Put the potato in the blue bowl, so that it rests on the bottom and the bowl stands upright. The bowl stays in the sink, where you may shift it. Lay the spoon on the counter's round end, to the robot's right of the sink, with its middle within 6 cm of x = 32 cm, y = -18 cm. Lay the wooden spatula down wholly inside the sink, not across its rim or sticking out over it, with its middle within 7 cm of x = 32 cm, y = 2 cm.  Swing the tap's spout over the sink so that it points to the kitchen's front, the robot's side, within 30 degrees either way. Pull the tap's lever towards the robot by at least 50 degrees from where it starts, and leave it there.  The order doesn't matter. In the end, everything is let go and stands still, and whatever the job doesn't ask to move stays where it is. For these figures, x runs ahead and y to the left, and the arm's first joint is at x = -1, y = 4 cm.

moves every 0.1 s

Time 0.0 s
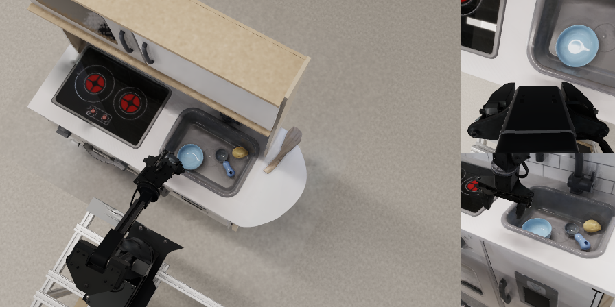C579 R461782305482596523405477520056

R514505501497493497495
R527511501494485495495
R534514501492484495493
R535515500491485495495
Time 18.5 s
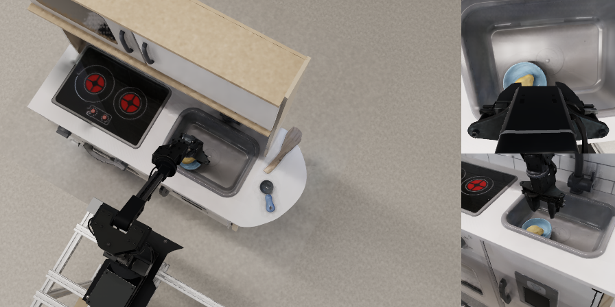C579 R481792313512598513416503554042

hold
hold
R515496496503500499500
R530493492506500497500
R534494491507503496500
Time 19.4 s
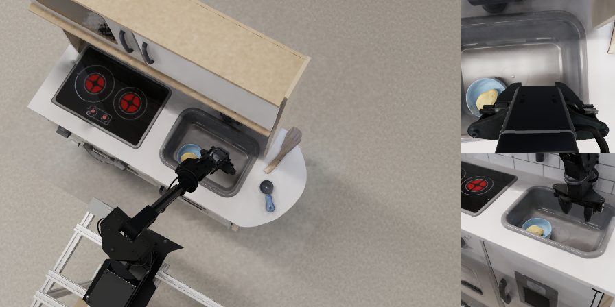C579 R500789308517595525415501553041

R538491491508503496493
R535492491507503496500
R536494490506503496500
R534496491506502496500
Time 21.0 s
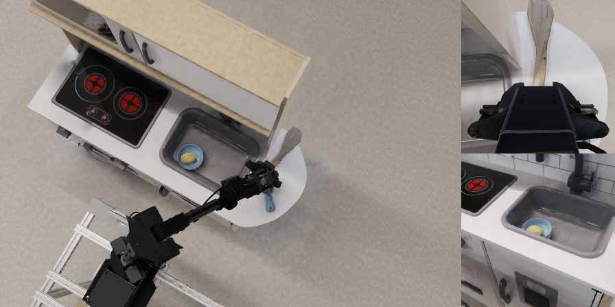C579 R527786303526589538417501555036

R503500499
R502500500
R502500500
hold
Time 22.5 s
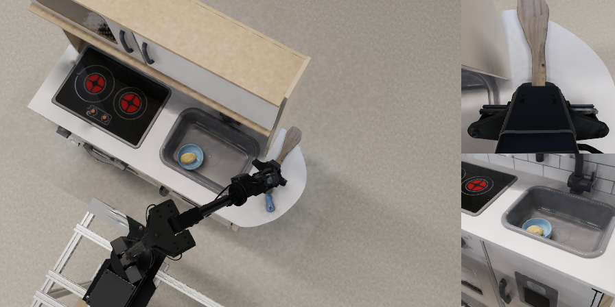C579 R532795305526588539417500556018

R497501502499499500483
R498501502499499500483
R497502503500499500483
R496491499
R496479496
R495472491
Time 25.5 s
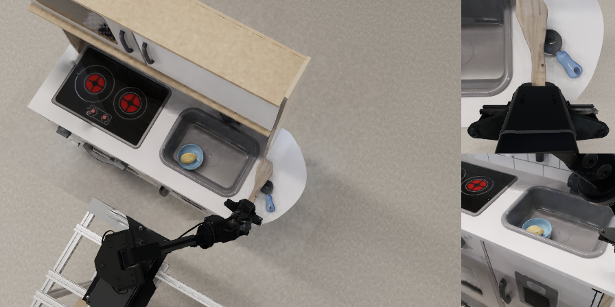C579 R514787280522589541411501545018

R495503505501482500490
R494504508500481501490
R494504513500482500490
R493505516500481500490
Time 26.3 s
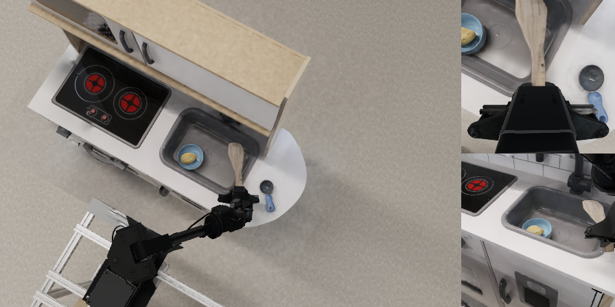C579 R507789290499589546400501496018

R488505527501479500490
R488505527501478500490
R487505527500478500490
R488505527500478500490
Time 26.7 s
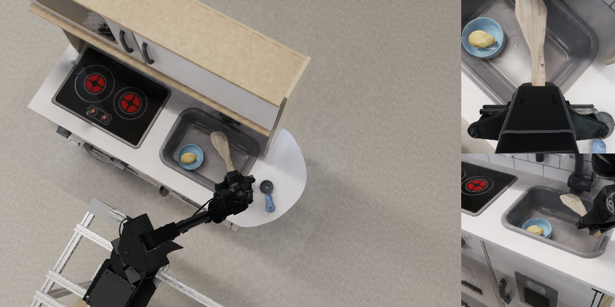C579 R503790299486588545405501469017

R487506526500478500490
R487507526500479500490
R489518523500481500490
R490528520500483500490
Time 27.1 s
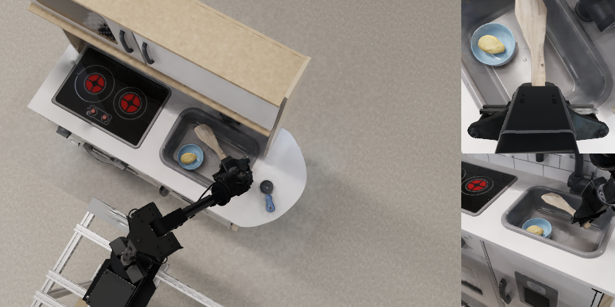C579 R499794307475588539417501445017

R492536511499490501490
R495538506499495501490
R498531503
R498525502
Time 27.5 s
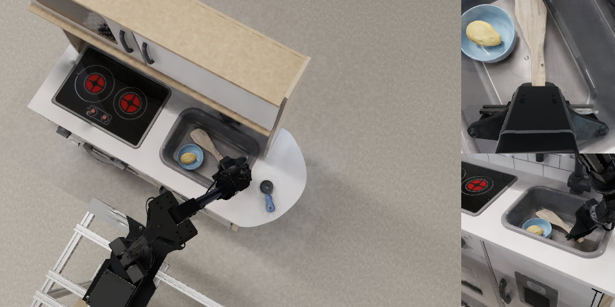C579 R497806309471589537420499440017

R498514502501499500514
R498506502501499500512
R500502502501499499509
R499502502
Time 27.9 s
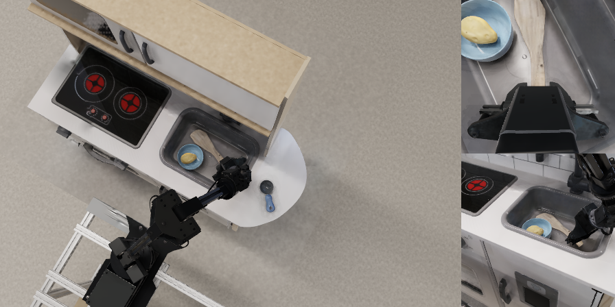C579 R497809309472588537420500440028

R499501502
R500501502
R500488501
R500474500
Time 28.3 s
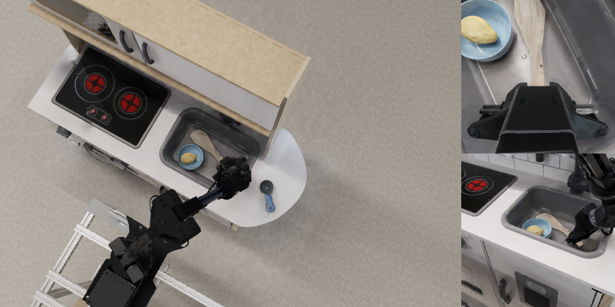C579 R497807309472588537421500439028

R501466501
R503461503
R504460508
R504459512
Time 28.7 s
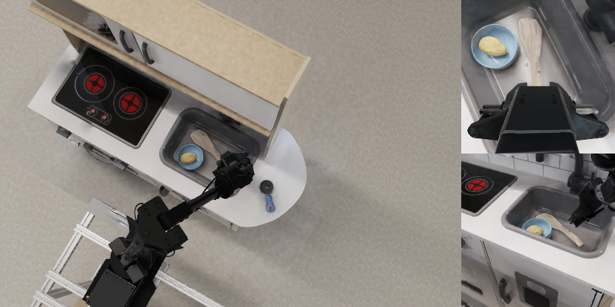C579 R498793310471588537420499440028

R503474509
R501490504
R499498500
hold
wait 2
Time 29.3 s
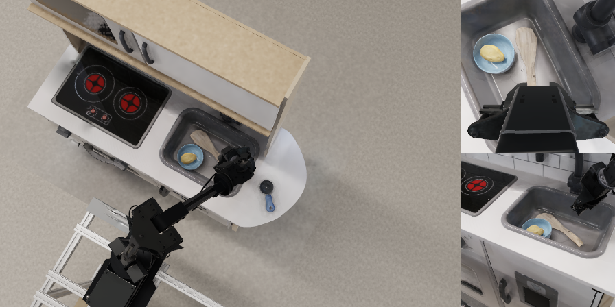C579 R499789312472588538421501439028

R501497506500497494511
R504494512501494486511
R504491516503492482514
R504489517503491482509
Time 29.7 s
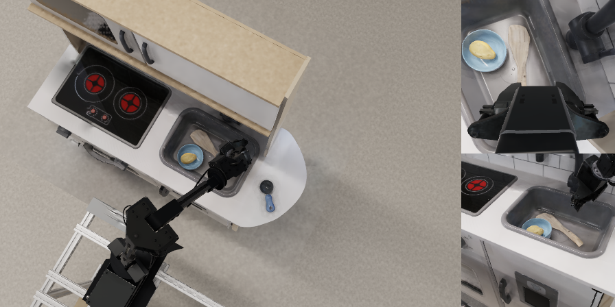C579 R499788315482591537425512435042

R503490516503491482511
R503490517503490482507
R503491516503490482507
R503491516503491482500
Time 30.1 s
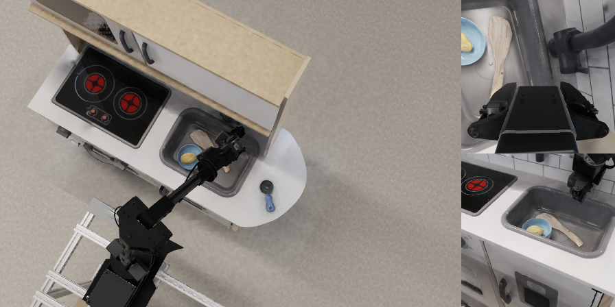C579 R502784321504592539440534427054

R503491516502491482500
R503490517503491482500
R507496523502493487500
R511501528501495492500
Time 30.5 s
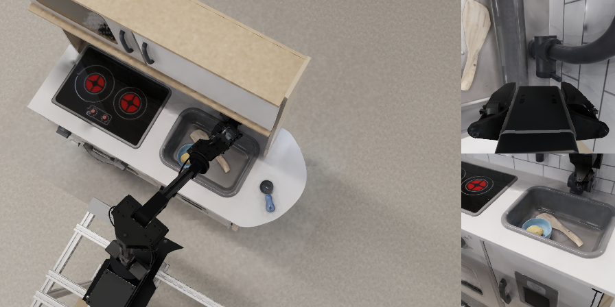C579 R504781327519588543457547423055

R508511520501498496500
R502523508
R498520497
R495516490
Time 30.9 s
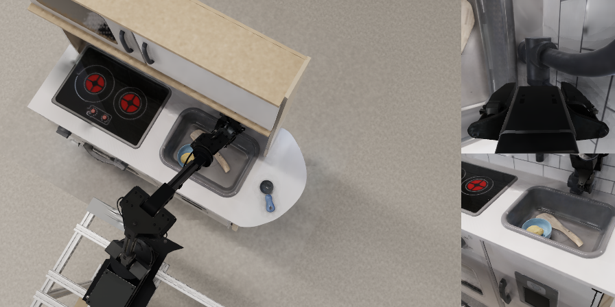C579 R506787332522587544460550423055

R492510485
R491507482
R494505485
R496507489
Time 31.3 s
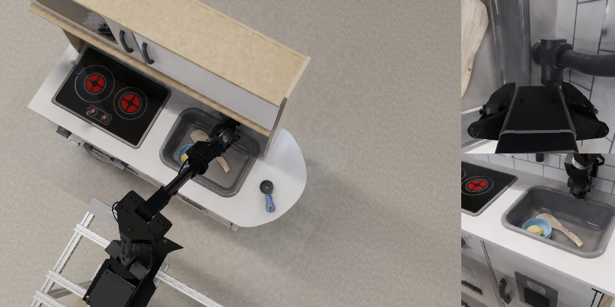C579 R503788328523586546461551424056

R497509491
R496510490
R497510491
R498510493
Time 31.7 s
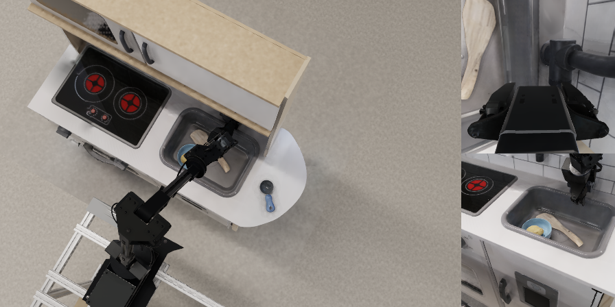C579 R502790326523586546461552424056

R499510494
R499511494
R499512493
R499510494
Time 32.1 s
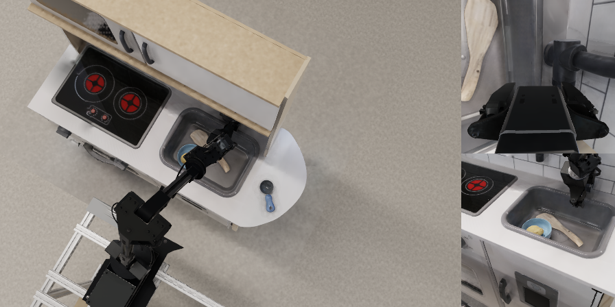C579 R502791326524585547462553424056

R499509494
R500507495
R500507496
R500507496
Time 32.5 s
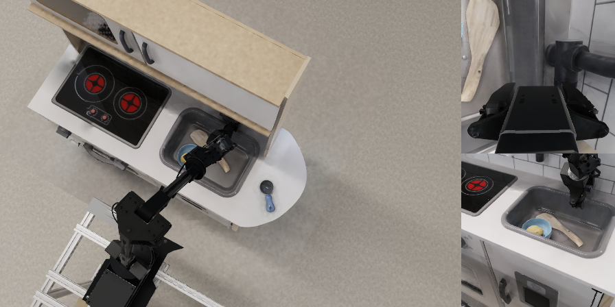C579 R501792325524585547461552424056

R500507495
R500505496
R501503498
R501501499
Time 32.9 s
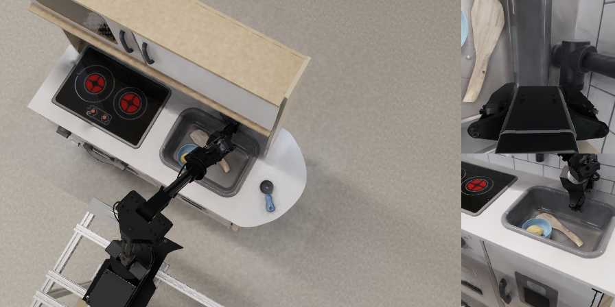C579 R501794325523586545461551423056

hold
hold
hold
R499482499
R497464499
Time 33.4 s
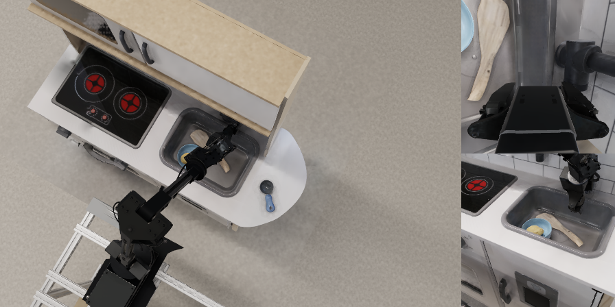C579 R500793323520588542460547421056

R487455507504500498500
R479448518509499495500
R469450523509498495500
R465451525509497494500
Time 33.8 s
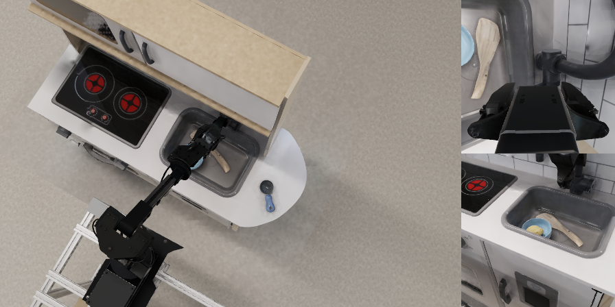C579 R493777326524585547459553426056

R468453528509496494500
R471455531508497495500
R481465535507498496500
R489473538506497497500
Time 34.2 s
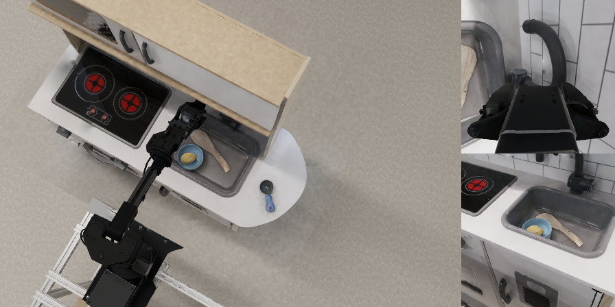C579 R486762337529578555464562431056

R493483526504498498500
R497502515
R499510512
R501512513
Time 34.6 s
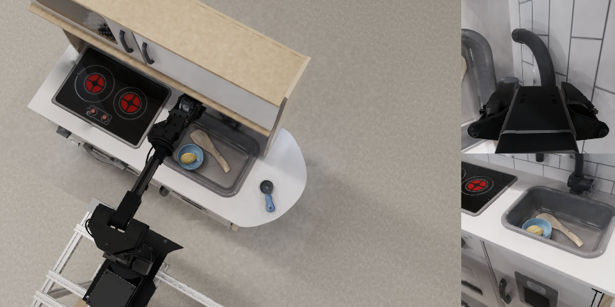C579 R486764342528579555464562430056

R502512513
R500510504500494496500
R497507496497488492500
R497502490496486490500
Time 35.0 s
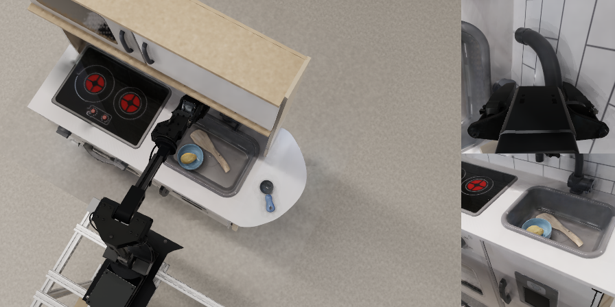C579 R487769343529577557478563426056

R498498488496486490500
R498497487495487490500
R500497486495487490500
R502497486495486490500
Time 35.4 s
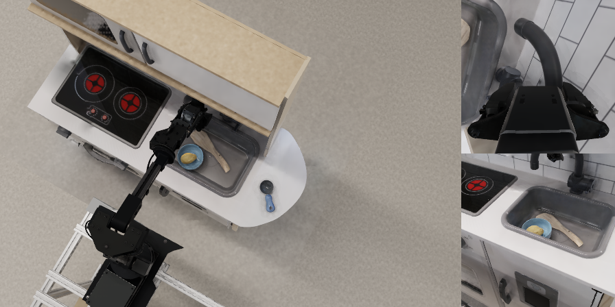C579 R487769338529577557505558419056

R504497486495487490500
R506496486495487490500
R508496487495487490500
R510497486495488490500
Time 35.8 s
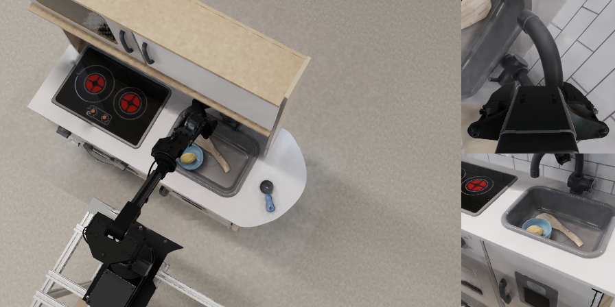C579 R488769333529577557529550418056

R511497487495488490500
R513497488495488490500
R514497489495488490500
R516496489495489490500
